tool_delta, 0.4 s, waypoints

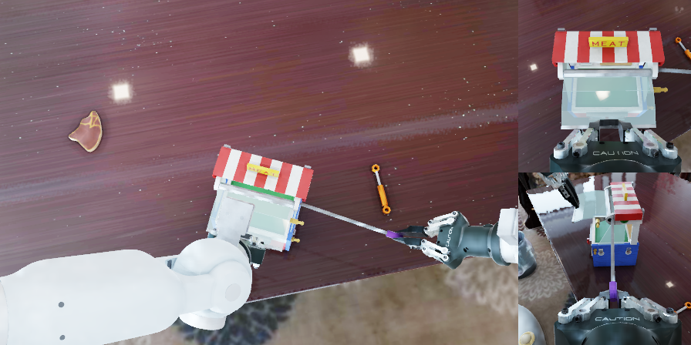R 245 997 264, -71 66 23, 31 0 95, 11. L -26 985 259, 11 90 41, 96 1 -28, 26. Camera 1148, 0 93 36, 100 0 0

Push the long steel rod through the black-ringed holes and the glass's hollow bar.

R502498497500501499489 L498507499498500501474
